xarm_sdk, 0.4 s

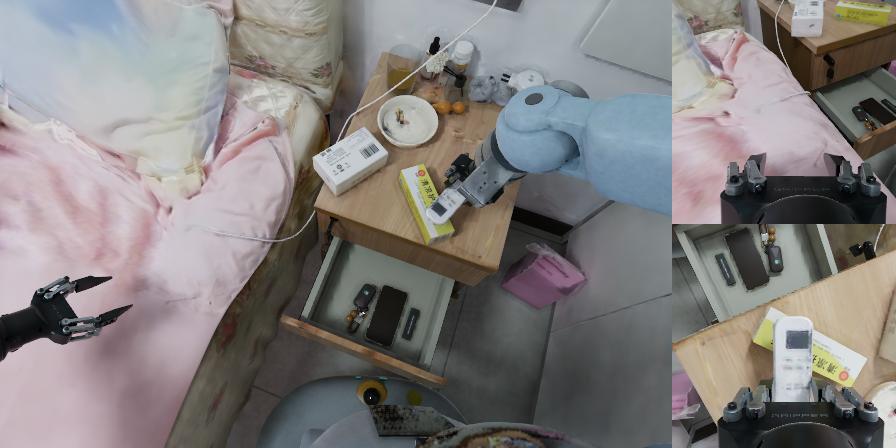R 480 -132 92, 20 6 -98, 65 74 18, 40. L 278 460 81, 52 -53 -67, -73 -69 -2, 64. Camera 122 79 807, 38 1 -93, 3 -100 0
right.set_servo_cartesian([479.7, -132.2, 91.6, 169.6, 6.1, 137.8])
right.set_gripper_position(329)
left.set_servo_cartesian([277.7, 460.1, 81.1, -178.2, -48.2, -48.0])
left.set_gripper_position(526)

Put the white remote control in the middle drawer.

right.set_servo_cartesian([432.9, -105.5, 93.8, 168.9, 5.6, 146.4])
right.set_gripper_position(3)
left.set_servo_cartesian([272.1, 432.9, 67.8, -178.6, -46.7, -52.3])
left.set_gripper_position(455)
